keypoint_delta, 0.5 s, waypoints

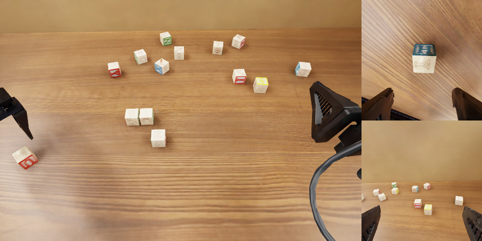R 239 232 239, -15 -1 99, 98 9 15, 91. L -328 366 233, 15 97 -18, 68 3 73, 62. Camera 442, 0 79 62, 100 1 0

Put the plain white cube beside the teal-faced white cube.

R500500500500499500500499500 L499511503514497502509500494
